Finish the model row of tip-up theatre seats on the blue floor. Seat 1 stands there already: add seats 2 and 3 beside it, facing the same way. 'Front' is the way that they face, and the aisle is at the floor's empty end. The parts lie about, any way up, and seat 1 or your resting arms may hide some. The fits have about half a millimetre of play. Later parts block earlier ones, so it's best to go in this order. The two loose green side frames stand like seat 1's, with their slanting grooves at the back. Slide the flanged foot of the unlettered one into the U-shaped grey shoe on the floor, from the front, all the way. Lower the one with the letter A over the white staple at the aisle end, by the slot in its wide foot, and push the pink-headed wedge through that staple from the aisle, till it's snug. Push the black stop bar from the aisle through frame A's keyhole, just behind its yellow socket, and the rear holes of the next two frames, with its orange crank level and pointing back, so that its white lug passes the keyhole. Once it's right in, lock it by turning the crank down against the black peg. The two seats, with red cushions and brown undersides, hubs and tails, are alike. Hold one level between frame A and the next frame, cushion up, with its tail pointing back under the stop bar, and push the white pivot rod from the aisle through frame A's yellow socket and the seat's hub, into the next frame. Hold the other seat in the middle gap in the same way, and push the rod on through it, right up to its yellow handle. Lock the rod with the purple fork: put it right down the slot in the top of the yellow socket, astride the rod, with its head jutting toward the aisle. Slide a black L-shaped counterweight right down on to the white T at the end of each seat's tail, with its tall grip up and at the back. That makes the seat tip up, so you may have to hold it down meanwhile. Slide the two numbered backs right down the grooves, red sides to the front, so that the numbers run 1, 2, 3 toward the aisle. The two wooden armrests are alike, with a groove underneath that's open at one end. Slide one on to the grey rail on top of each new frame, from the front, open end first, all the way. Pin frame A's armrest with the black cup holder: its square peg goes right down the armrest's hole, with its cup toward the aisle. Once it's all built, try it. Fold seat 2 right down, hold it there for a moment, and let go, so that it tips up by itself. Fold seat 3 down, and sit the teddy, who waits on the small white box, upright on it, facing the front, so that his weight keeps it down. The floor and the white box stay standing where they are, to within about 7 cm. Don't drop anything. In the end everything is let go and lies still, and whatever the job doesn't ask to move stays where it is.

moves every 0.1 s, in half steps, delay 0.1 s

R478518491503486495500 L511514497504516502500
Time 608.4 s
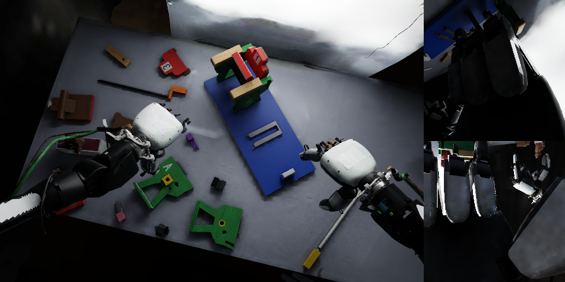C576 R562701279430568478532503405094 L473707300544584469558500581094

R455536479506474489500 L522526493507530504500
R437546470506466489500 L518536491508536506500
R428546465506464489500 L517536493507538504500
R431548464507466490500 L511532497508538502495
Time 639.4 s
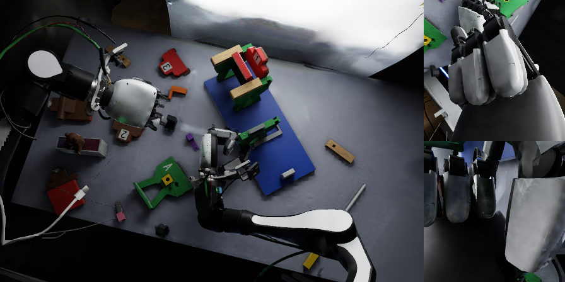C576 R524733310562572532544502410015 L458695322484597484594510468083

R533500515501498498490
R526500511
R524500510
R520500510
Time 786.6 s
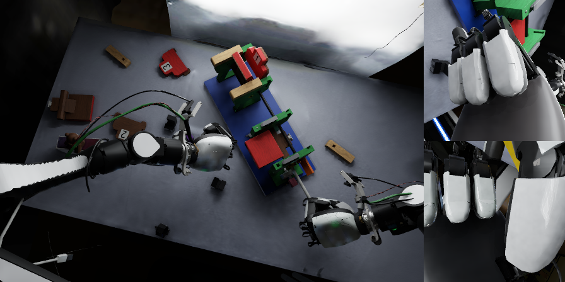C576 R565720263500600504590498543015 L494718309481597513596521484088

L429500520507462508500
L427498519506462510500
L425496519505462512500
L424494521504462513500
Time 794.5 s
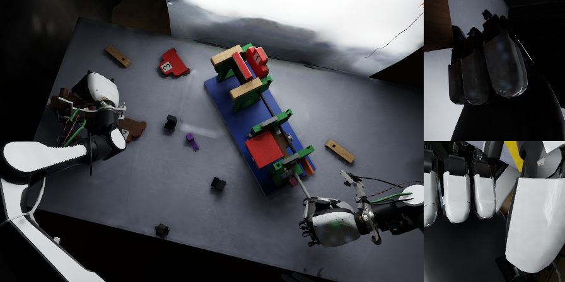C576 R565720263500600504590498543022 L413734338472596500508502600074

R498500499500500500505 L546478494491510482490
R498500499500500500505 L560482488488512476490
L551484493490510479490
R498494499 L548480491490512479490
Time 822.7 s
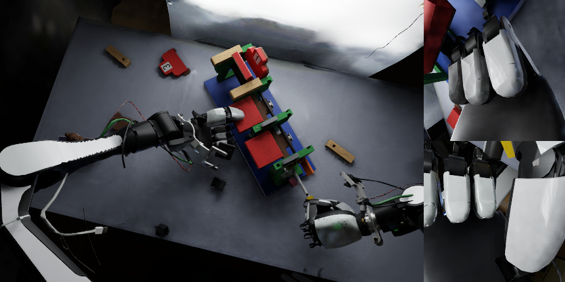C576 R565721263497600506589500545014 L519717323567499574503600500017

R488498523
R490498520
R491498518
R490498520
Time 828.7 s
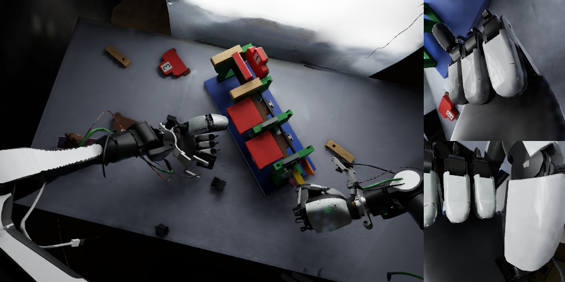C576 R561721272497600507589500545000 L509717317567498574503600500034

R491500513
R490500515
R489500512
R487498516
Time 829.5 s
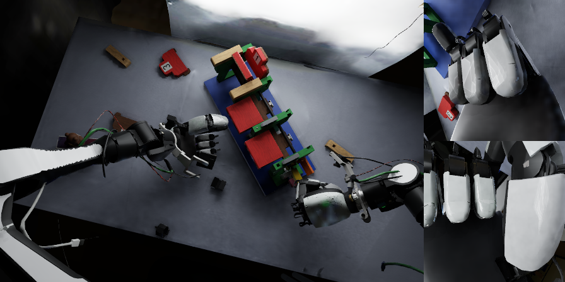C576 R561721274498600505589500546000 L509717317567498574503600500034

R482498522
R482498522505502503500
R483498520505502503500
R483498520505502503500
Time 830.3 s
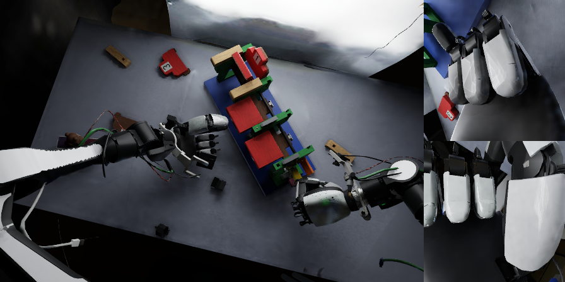C576 R561721275498600504588500547000 L509717317567498574503600500034

R485498519505504503500
R487498520505504503500
R487498520507504504500
R485498519507504504500
R485498519505504503500
R485498519505504503500
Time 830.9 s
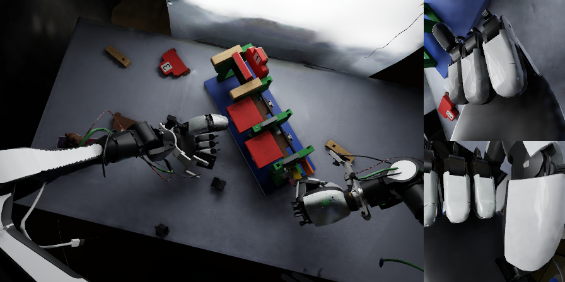C576 R561721275498600504588500547000 L509717317567498574503600500035

R485498519505504503500
R497490496505504503500 L496498498511512501500
R510482472505504503500 L492496494521522502500
R533468472507512504500 L488498496525524504500
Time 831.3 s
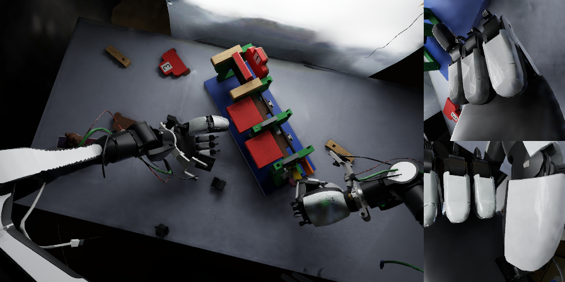C576 R560721275498600506589499546000 L509717316572495570503600504035

R557458473504518502500 L488498496526524502500
R555472481500514496500 L493498501515514501500
R564488499503518495500 L495498502513512500500
R569496515506526497500 L498496499520518501500
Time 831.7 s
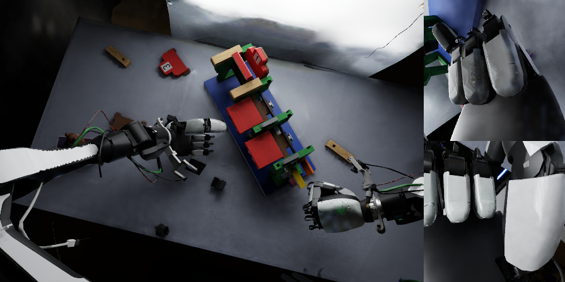C576 R567714273495599511593500536000 L507716314582487556503598518035

R567502514505524496500 L497498501517514502500
R576500515504526493500 L499498497517516502500
R577496517505528496500 L499498493521520504500
R565496513503524495500 L498498499515514501500
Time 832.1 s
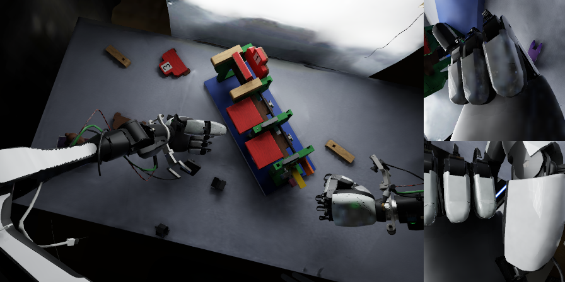C576 R577714277498598517598499519000 L507716313588482543505595530035

R568496513504524493500 L499498497517516502500
R572494517507526495500 L502498496521518504500
R562496510503522495500 L502498496517516502500
R564496511502522492500 L502498496517516502500
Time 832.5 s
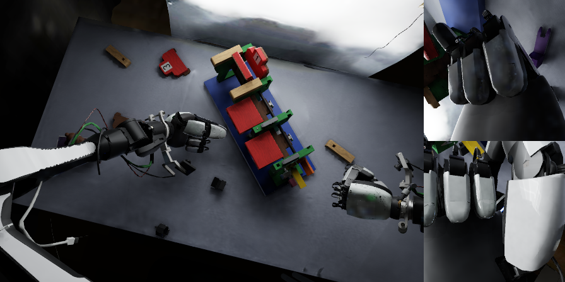C576 R589713282503597522600497501000 L507716312593479529507591542035

R568492517507526495500 L501500498521518504500
R557492512505520496500 L499500497517514502500
R560496511503522495500 L499502497517516502500
R565492518506528497500 L497506496522520505500
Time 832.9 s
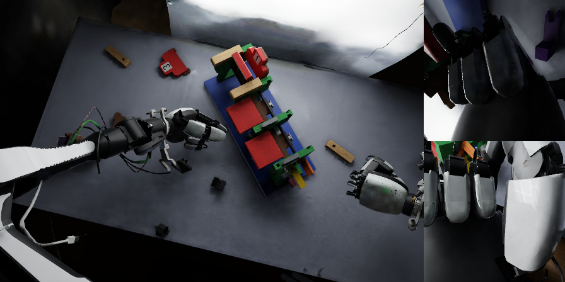C576 R600712286510596526598495483000 L507716311596478515511585552035

R550496508502520496500 L497504501516514504500
R553496507503518495500 L496504500516514504500
R561492513507524495500 L492508498521520507500
R547494509505520496500 L493506501517514507500
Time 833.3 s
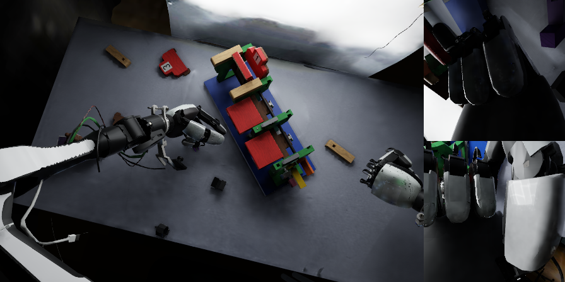C576 R612711290517594528594494465000 L506717310598481500515578561035

R520500501501506498500 L493508501517516507500
L490508497523522507500
R496500495 L488508501528524508500
R496498495 L486510502528524508500
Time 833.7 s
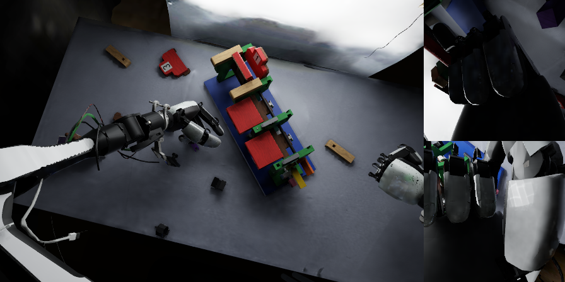C576 R617710291521593529591493459000 L505718309598487484520569570035

R497498496 L483510502528522508500
L483510502528522510500
L485508503527522509496
L485508503526522507500
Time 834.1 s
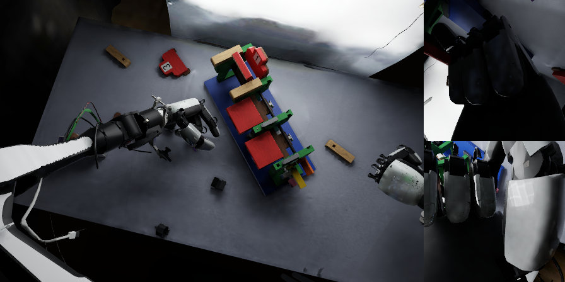C576 R616710291520594529591493459000 L501721308594500465529555578035

L484508505528524508500
L482510504528524508500
L482510504528522508500
L482510504528522508500
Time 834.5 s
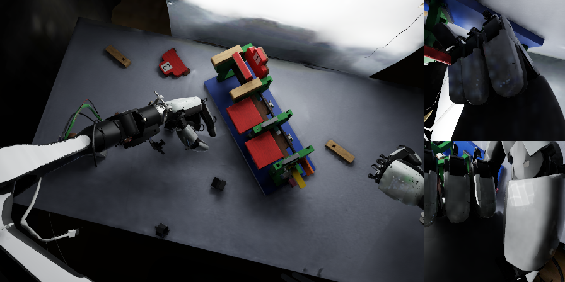C576 R616710291520594529591493460000 L498723308586513450541541581035

L482508504528522508500
L482508504528524508500
L482508504527524509500
L483510507527522509500
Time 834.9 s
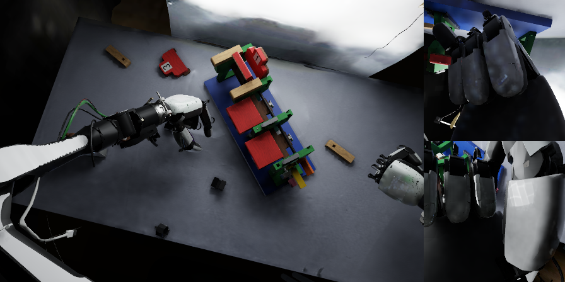C576 R616710291520594529591493460000 L495725309575529441553528580035

L483510507528522508500
L484510505528524508500
L483510507528524508500
L483508507528524508500
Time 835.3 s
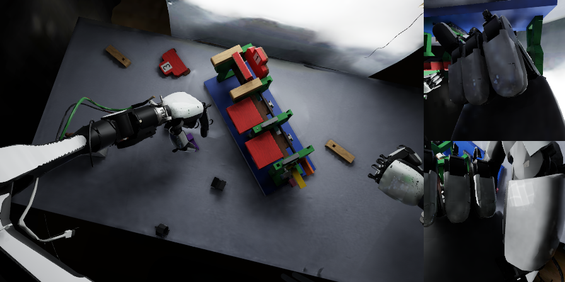C576 R616710291520594529591493460000 L491728310562546436565516574035

L483508507528522508500
L483508507526522507500
L490504502514514503500
L492504503513512505500
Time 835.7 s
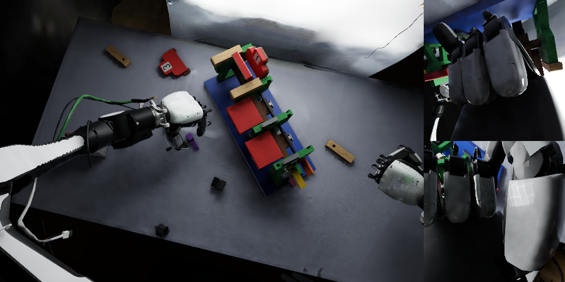C576 R616710291520594529591493460000 L488730311549560437575507566035

L488508505520516506500
L489506503518514505500
L490506502515516506500
L489506503518518505500
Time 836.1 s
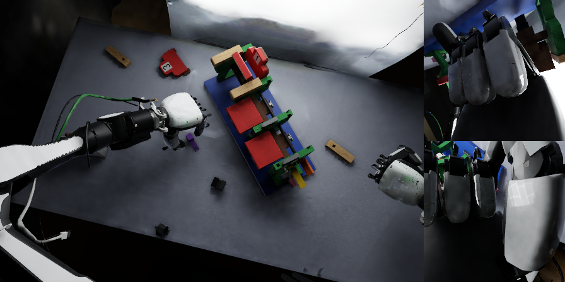C576 R616710291520594529591493460000 L486731312540570441581502558035

L491506504518516505500
L495504502510508503500
hold
hold
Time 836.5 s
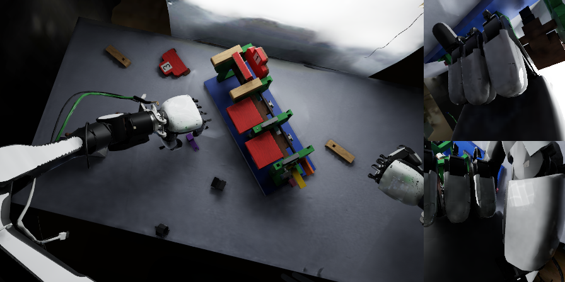C576 R616710291520594529591493460000 L484732312533576444586500551035

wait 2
R471500496495488502514
R440502489492474503508
R452494498498480504505
R452494498498482504508
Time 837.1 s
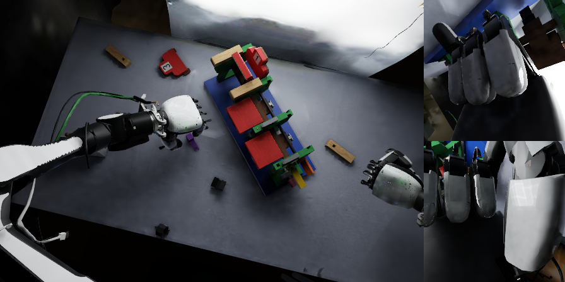C576 R609712289516595527595492471002 L484732312533576444586499550035

R441498492495474502508
R454496497496482503507
R450496497497482505511
R438500490495476504510
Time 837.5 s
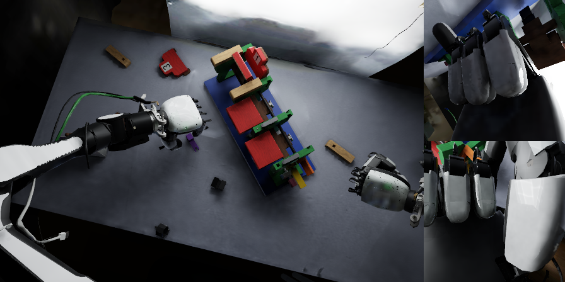C576 R600712287511596524599492485006 L484732312533576444586499551035

R446498495498480504508
R442496495498478504512
R431500489494472503511
R439498496495480504509
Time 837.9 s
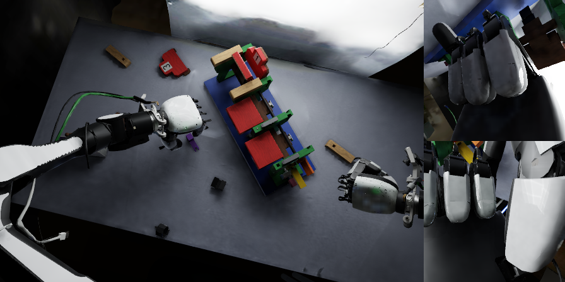C576 R591712284508597521600491502014 L484732312533576444586499551035

R434496497495478504512
R429496490495472502510
R436494494498478504508
R431492494496478503507
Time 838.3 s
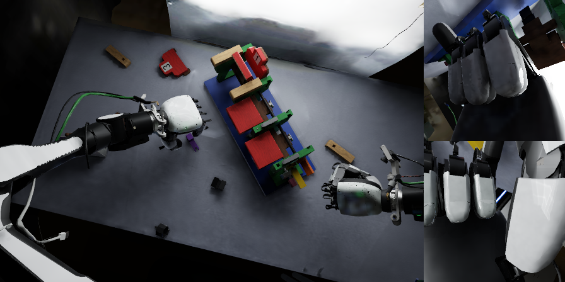C576 R580712282505598518598492518021 L484732312533576444586499551035

R427494489494474499507
R433490495496476503506
R433488495496478503505
R443492493496480498500
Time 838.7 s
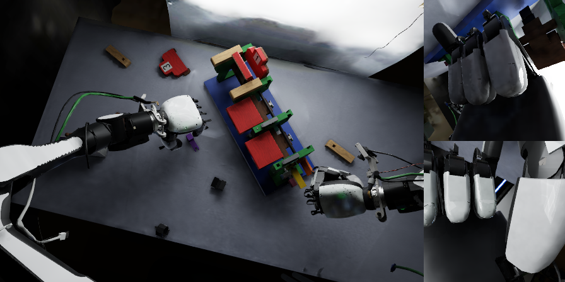C576 R568711280503599514594492532024 L484732312533576444586499551035

R446490495497482501500
R452492493497484501500
R466496496497488501500
R479504498499494502500
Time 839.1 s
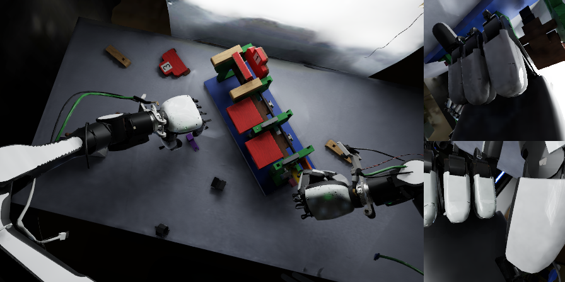C576 R560710279503599511591492542024 L484732312533576444586499551035

R488512501
R496518500
R495518502
R495516502
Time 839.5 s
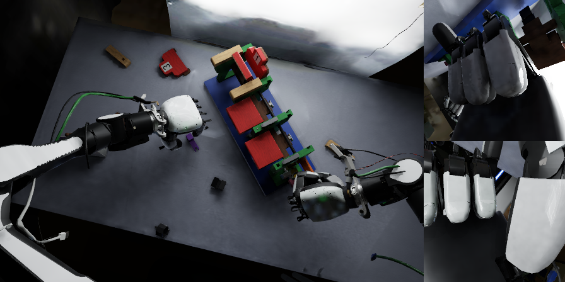C576 R558712278503599511589493544024 L484732312533576444586499551035

R496514503
R497512501
R497506501
hold
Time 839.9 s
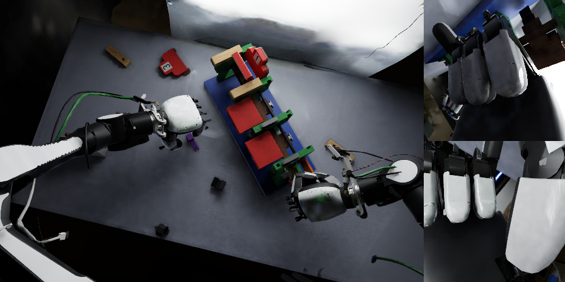C576 R558715278503599511589493544024 L484732312533576444586499551035

hold
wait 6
R499510502
R499518502
R500518500
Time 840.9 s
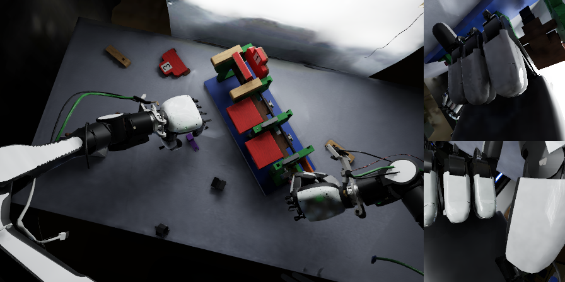C576 R557716279502599511590493544024 L484732312533576444586499551034

R503516499498498499500
R502516501
R502516501
R500514500
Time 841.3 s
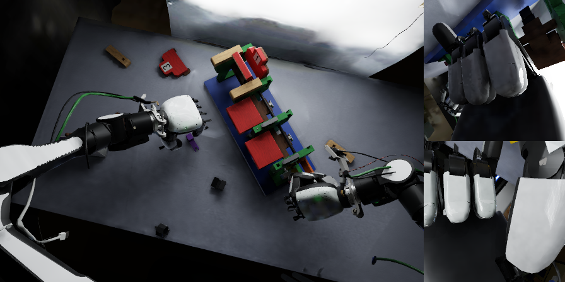C576 R558719279502599511589493545024 L484732312533576444586499551034

R500512500
R500512500
R501508498501500498474
R501504498501500498474
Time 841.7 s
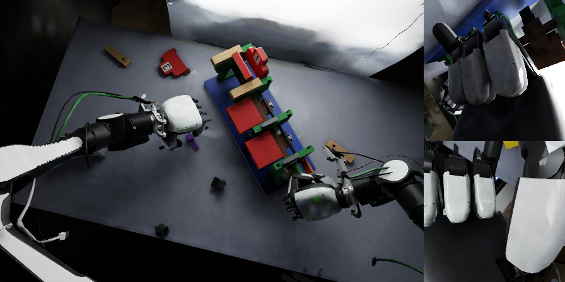C576 R557721279502599511589493545021 L484732312533576444586499551034

R502502501500500500485
R502500501500500500489
R503502499500500500489
R501500498500500500489
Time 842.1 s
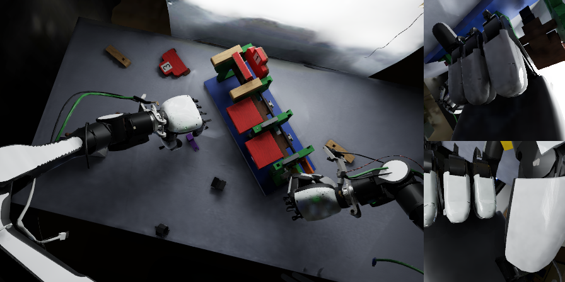C576 R557721279502599511589493545014 L484732312533576444586499551034

hold
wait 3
R499500502503500495490
R499500502505500491490
R499500502506500489490
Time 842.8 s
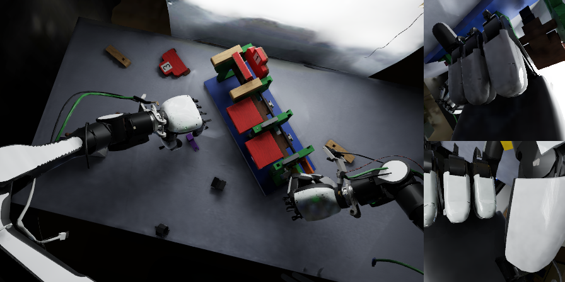C576 R557721279504599512589491545014 L484732312533576444586499551034

R498500504506500488490
R499500506506502488490
R499500506508502488490
R499500506508500488490
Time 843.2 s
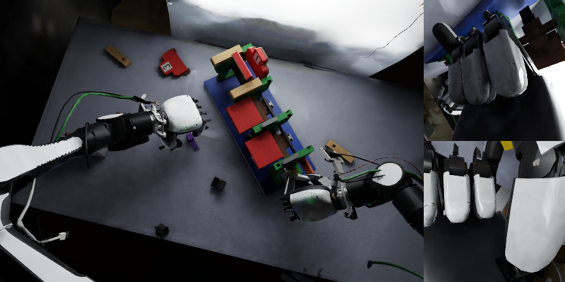C576 R557721279512598515588483544014 L484732312533576444586499551034

R499498506508500488490
R498500508508502488490
R498500508508502488490
R497498510508500488490
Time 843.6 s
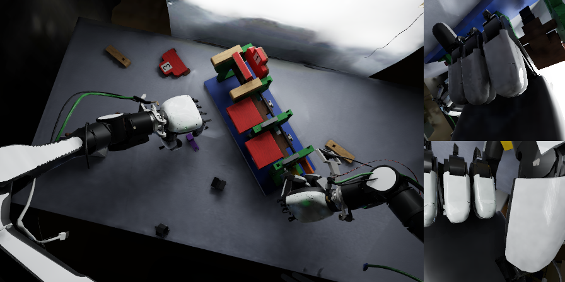C576 R557721279519596518586475544014 L484732312533576444586499551034

R495498509508500488490
R495500509510500489490
R495500509510500489490
R494498511511502488490
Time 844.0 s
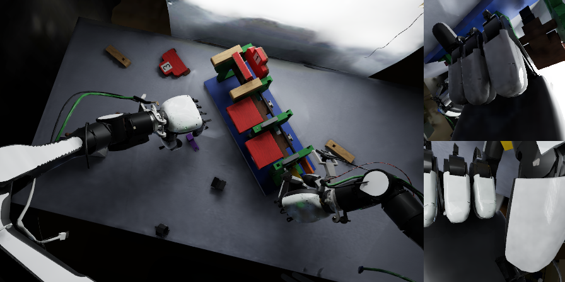C576 R557721279527594521584466543014 L484732312533576444586499551034

R494498511511500488490
R493498510507500495490
R493500510
R495500509
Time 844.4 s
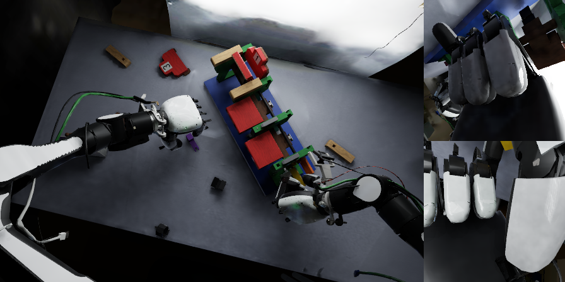C576 R557721279533591524582460542014 L484732312533576444586499551034

R495500509
R495500509
R495500509
R495500509
R495500509
R495500509
R495498509
R495500509
R495500509
R495500509
R496500507503500504490
R496500507502500505490
R497500505499500506490
R497498505499500506490
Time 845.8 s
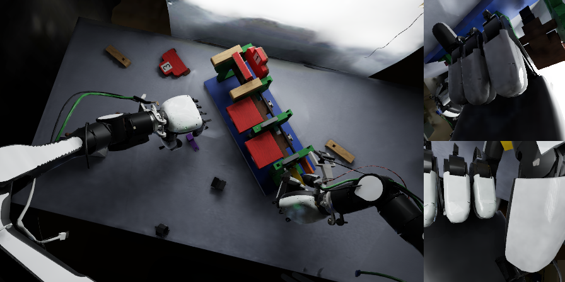C576 R557721279531592523582462542014 L484732312533576444586499551034

R497498505499500506490
R497500505498500508490
R497500505496500507490
R497500505496500507490
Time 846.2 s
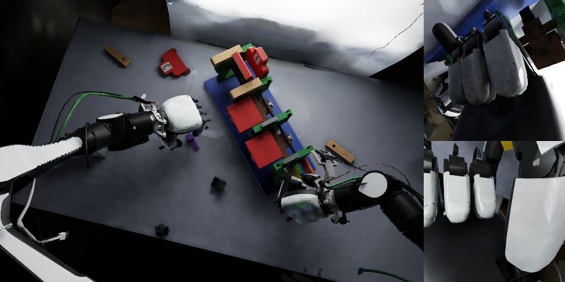C576 R557721279526594522584466543014 L484732312533576444586499551034

R497498505498500508490
R497498505497500510490
R497498505495500509490
R496498507495500509490
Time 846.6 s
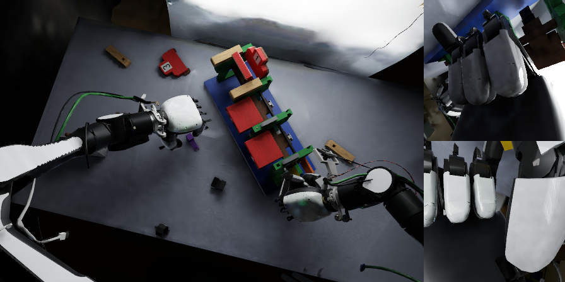C576 R557721280521596519586472544014 L484732312533576444586499551034

R497498505499500506490
R497498505
R495498504
R495498504
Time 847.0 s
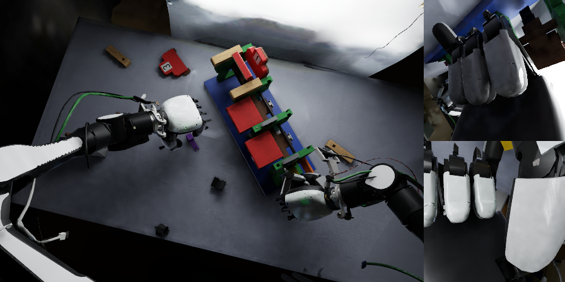C576 R557721280519597518586475544014 L484732312533576444586499551034

R495498504
R495498504
R497498505
R498498504
R498498504
R498498504
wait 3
R498498504503500495490
R498498504506502488490
R497498505510502485490
R498498508511500483490
R499498506507500490490
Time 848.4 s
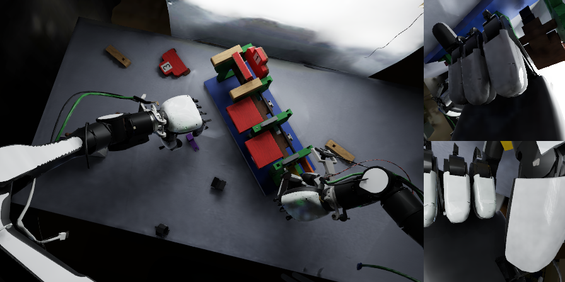C576 R557721280526594520584467543014 L484732312533576444586499551034

R497498505
R499498506
R501500507
R503500508
R503498508
R501500507
R501500507
R503500508
R503498508
R501498507
R501500507
R503500508
R503498508504502500517
R501498507504502500517
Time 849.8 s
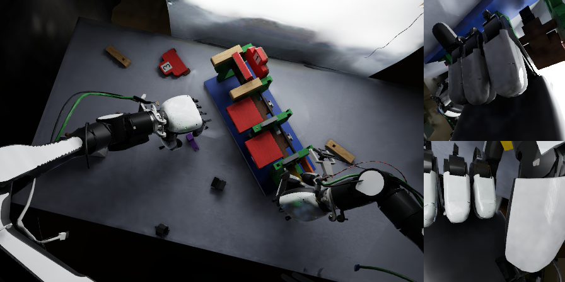C576 R557721280529593521583464543014 L484732312533576444586499551034

R501500507504502500514
R507504490496500498508
R511506483493498496506
R508504488495498497505
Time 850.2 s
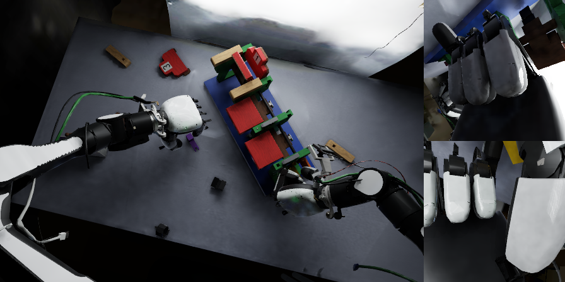C576 R555720283528593525584464540021 L484732312533576444586499551034

R505502494498500499505
R504502497
R504502497
hold
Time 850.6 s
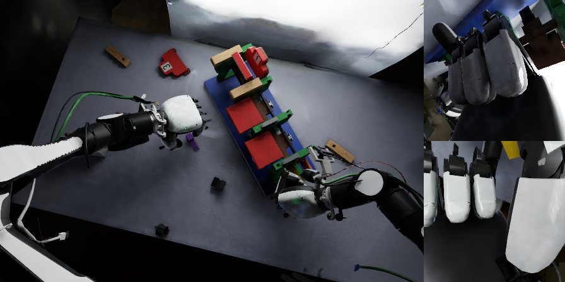C576 R556721282528593524584464541022 L484732312533576444586499551034

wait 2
R498496499 L505522516
R494492499 L508544531497500501500
R486472497 L507554526
R479454493 L503552515
